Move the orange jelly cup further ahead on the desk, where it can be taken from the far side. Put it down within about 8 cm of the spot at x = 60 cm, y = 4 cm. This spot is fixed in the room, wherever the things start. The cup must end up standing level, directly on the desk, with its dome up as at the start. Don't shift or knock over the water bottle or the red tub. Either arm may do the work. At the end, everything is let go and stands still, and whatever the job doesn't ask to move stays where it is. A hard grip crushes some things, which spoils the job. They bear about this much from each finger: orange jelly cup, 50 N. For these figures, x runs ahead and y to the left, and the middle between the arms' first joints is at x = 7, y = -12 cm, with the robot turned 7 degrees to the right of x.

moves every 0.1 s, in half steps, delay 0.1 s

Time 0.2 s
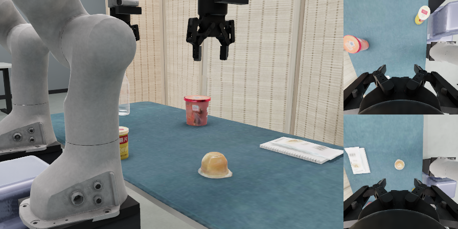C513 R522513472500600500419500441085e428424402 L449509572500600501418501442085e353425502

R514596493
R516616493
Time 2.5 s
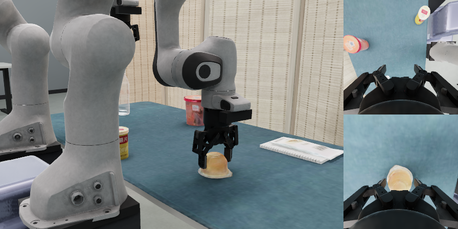C513 R527582468500600499420499441085e480422439 L449509572500600501418501442085e353425502

R500506503501500498460
R500502500500500500460
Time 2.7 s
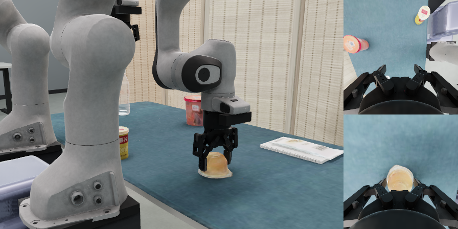C513 R527582468500600500420500441072e481423439 L449509572500600501418501442085e353425502

R499502502500500500460
R499504502500500500460
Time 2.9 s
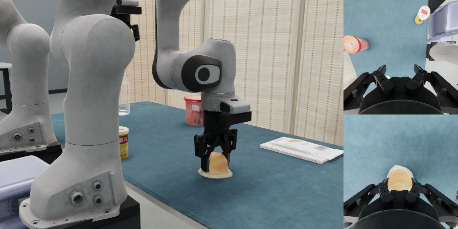C513 R527582468500600500420500441064e481423439 L449509572500600501418501442085e353425502

R499504502500500500460
R499490502500500500460
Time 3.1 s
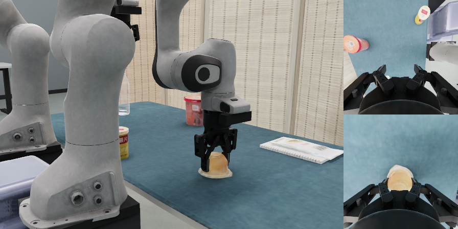C513 R527582468500600500420500441064e481423439 L449509572500600501418501442085e353425502

R499478502
R498458506
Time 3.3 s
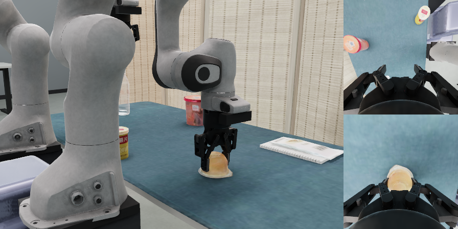C513 R527580468500600500420500441064e479422438 L449509572500600501418501442085e353425502

R494446511
R493452515
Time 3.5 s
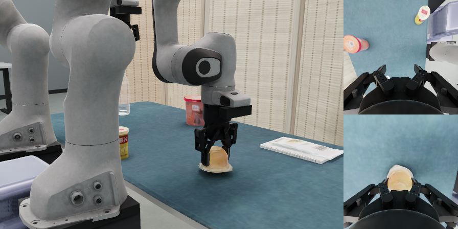C513 R527575469501600500420501441064e473420434 L449509572500600501418501442085e353425502

R492464516
R495486509
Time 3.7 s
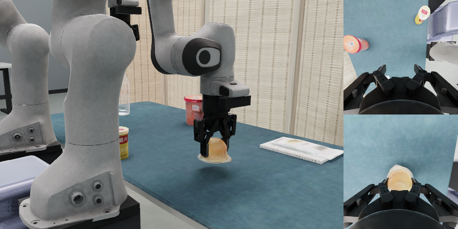C513 R526571471501600500420501441064e469419431 L449509572500600501418501442085e353425502

R499496504
hold
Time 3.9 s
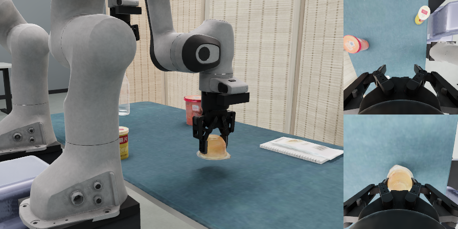C513 R526570471500600500420500441064e468418431 L449509572500600501418501442085e353425502

hold
R495500522
R488500542
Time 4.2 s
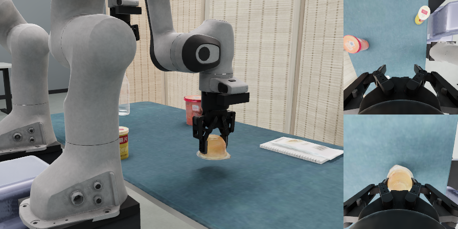C513 R526570472501600500419501441064e468418431 L449509572500600501418501442085e353425502

R477500577
R473500592
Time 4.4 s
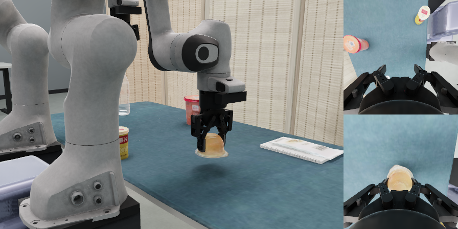C513 R524570479501600500420501440064e469419434 L449509572500600501418501442085e353425502

R472500609
R468500617
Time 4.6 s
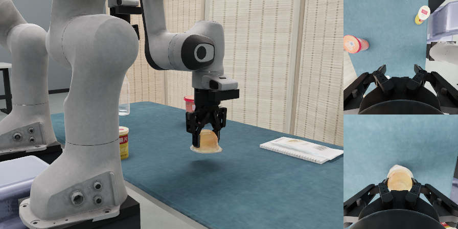C513 R521570490501600500420501440064e470420437 L449509572500600501418501442085e353425502

R467502621
R466502620
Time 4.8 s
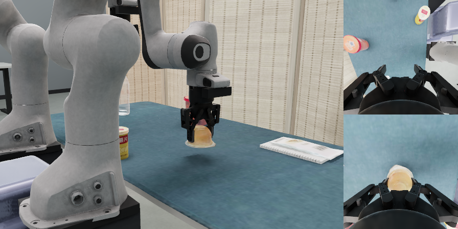C513 R517570503501600500420501440064e472421442 L449509572500600501418501442085e353425502

R470500618
R469500619
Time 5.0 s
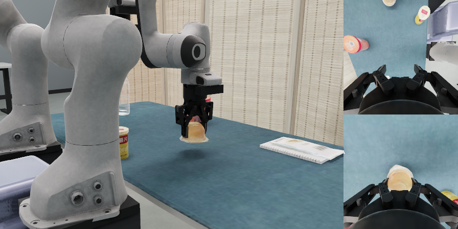C513 R514570515500600500420501440064e473423448 L449509572500600501418501442085e353425502

R467500621
R466502620
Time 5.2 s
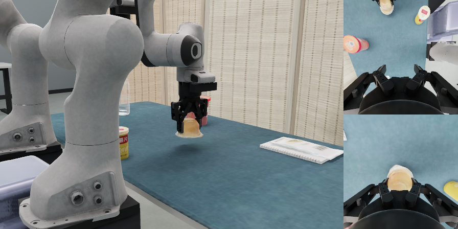C513 R510570527500600500420501440064e475426453 L449509572500600501418501442085e353425502

R469500619
R469498619
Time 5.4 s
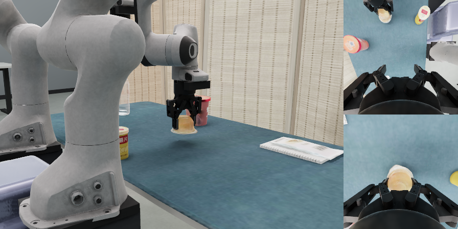C513 R506570539500600500420501441064e476429459 L449509572500600501418501442085e353425502

R469500619
R469500619
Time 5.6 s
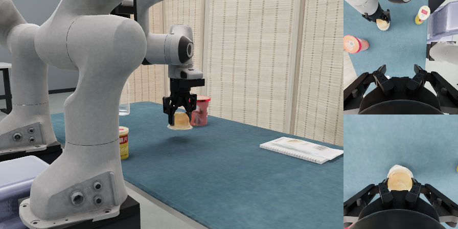C513 R503570551500600500420501441064e477433465 L449509572500600501418501442085e353425502

R469502619
R467504621
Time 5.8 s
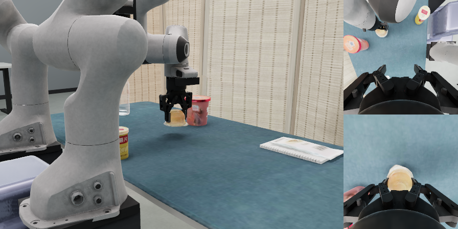C513 R499570564500600500420501441064e477437472 L449509572500600501418501442085e353425502

R471518611
R474534600
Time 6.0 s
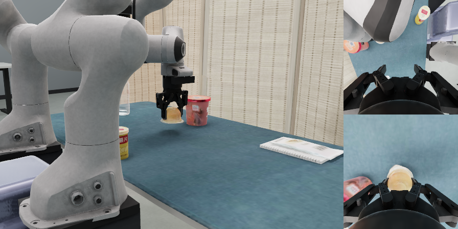C513 R496571575500600500420500440064e477444478 L449509572500600501418501442085e353425502

R486548564
R493554536
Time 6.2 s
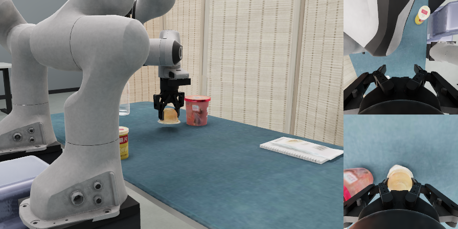C513 R494577583500600500420500441064e477450484 L449509572500600501418501442085e353425502

R500538510
R501522506
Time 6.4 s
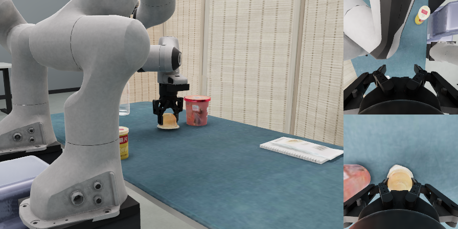C513 R494582584500600499420500441064e478453486 L449509572500600501418501442085e353425502

R499504504
R499506502
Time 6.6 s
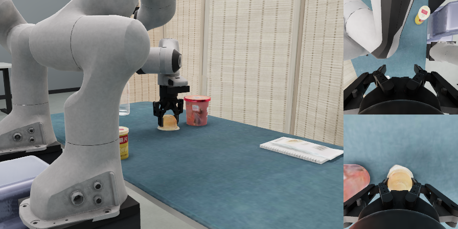C513 R494582584500600500420500441064e478454487 L449509572500600501418501442085e353425502

R499504502
R499504502
R499504502
R499504502
R499504502
R499504502
R499504502500500500521
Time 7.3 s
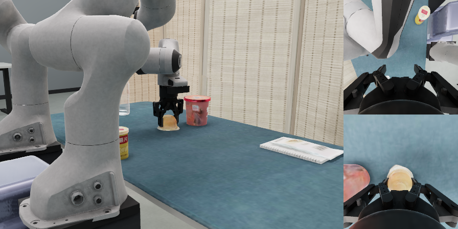C513 R494582584500600500420500441064e478454487 L449509572500600501418501442085e353425502

R499504502500500500521
R499504502502500501521
